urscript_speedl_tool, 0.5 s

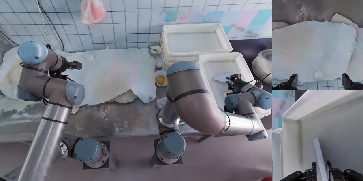R 577 814 545, -4 60 80, 2 80 -60, 22. L -351 620 495, -4 87 48, -100 -1 -7, 88. Camera 1041, -1 86 50, 100 1 0

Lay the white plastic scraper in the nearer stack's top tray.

speedl(in_tool([0.001, 0.041, -0.030, 0.00, 0.00, 0.00]), a=5) # right
rq_move(191) # right
speedl(in_tool([0.000, 0.000, 0.000, 0.00, 0.00, 0.00]), a=5) # left
rq_move(0) # left
